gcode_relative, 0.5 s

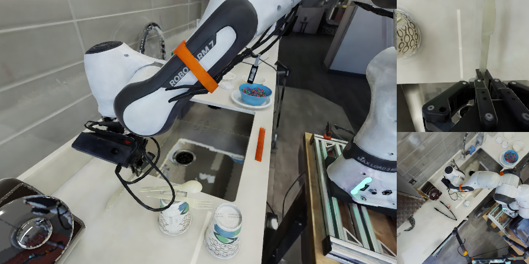R 612 278 60, -2 -2 -100, 100 0 -2, 9. Camera 326 568 500, 27 -75 -61, -93 -38 5

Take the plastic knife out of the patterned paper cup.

G91 G1 X0.0 Y-2.3 Z-21.2 A0.0 B0.0 C-1.7 S0.2
